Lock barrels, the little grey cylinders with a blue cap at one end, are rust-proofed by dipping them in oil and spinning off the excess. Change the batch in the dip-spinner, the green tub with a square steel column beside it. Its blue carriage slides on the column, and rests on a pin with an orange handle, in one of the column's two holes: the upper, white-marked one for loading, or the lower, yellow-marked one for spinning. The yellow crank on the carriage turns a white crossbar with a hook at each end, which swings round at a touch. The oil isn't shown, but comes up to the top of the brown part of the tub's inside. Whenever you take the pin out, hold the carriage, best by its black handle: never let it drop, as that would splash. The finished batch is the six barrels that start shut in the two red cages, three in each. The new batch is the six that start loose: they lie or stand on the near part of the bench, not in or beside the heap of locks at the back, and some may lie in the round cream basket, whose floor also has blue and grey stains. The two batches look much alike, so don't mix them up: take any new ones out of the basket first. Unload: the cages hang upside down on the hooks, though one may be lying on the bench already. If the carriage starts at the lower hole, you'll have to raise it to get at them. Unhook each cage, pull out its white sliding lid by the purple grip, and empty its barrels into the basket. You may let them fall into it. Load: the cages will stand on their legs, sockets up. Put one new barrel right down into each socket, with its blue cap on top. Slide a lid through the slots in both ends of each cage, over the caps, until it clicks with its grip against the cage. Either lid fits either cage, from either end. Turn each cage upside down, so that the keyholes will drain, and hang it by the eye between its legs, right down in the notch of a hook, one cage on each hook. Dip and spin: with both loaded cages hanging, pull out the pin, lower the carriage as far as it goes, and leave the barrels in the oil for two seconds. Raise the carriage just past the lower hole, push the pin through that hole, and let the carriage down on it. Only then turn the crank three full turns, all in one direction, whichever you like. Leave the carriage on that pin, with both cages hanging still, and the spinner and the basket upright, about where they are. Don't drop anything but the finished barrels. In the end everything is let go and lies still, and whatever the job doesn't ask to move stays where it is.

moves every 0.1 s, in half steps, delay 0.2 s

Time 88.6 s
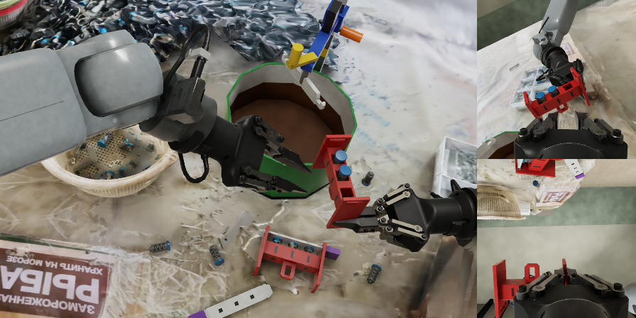C555 R558660340401500488512500401005e686617291 L550658349583556496475531408028e428588293

L455638459521548566500e582452577
L437628474522550569500e592452573
L424606496525548565500e598454567
L423580516527544559500e593458553
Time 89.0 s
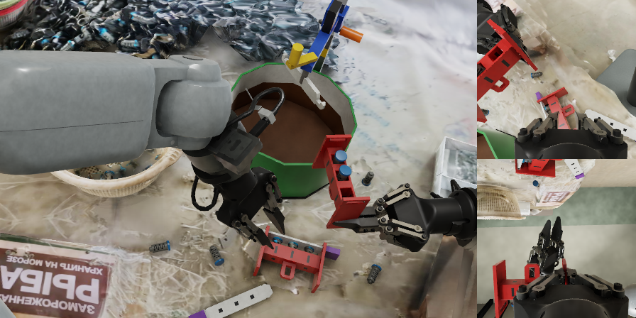C555 R558660340401500488512500401005e686617291 L543685341547587486436522427028e442580307

L428556526525538551500e584466540
L447534525520530539500e567474529
L466516518512518524500e541484516
L488504507504506509500e517492505
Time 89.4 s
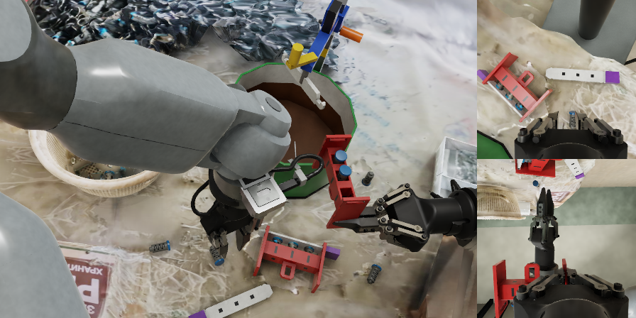C555 R558660340401500488512500401005e686617291 L528700345506600496412503452028e459572318

L495500503
hold
hold
hold
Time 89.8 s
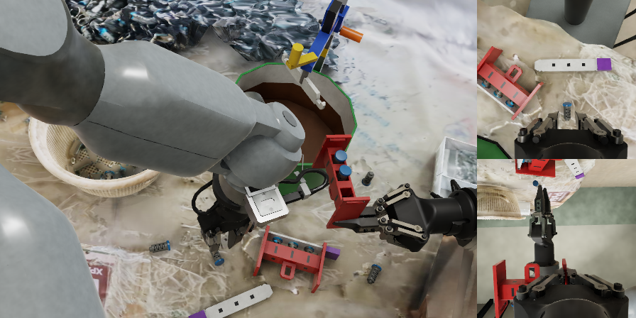C555 R558660340401500488512500401005e686617291 L526702347499600499410498457028e464571320

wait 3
L498512499
L498524499
L501532498
L501532498
L500530500
L500528500e492528508
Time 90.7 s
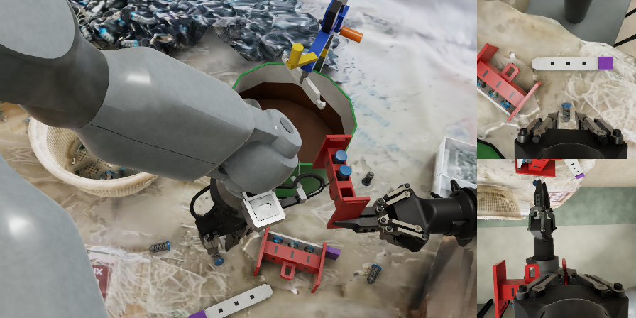C555 R558660340401500488512500401005e686617291 L525706347498600499410498457028e465573321

L501520498e488524505
L503514497
L502510501
L502506501501500498472
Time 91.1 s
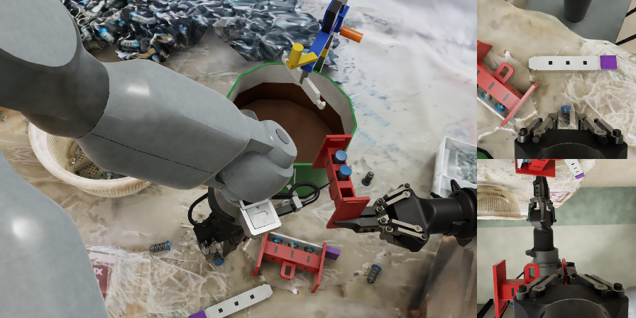C555 R558660340401500488512500401005e686617291 L525710347498600499410498457028e464577323

L502504499501500498472
L501502498501500498482
L501502496500502500487
L501502496500502500487
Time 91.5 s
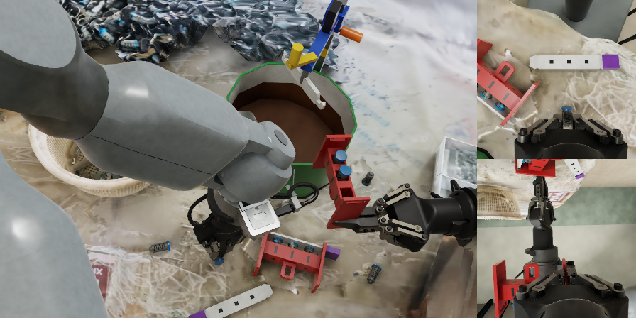C555 R558660340401500488512500401005e686617291 L525711347499600500410499456014e464578323

L501502496500500500487
L501490496
L501478496
L502470499
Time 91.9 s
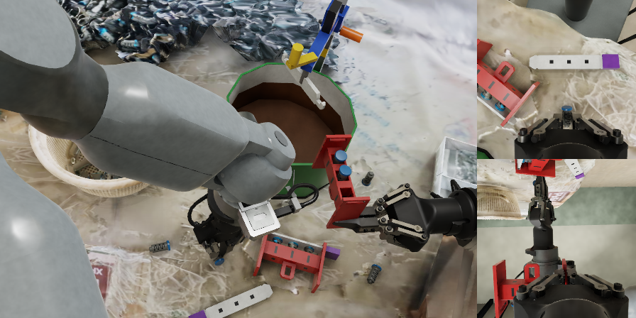C555 R558660340401500488512500401005e686617291 L525711347499600500410499457014e464578323

L504468499
L502470499
L502472499
L502484499
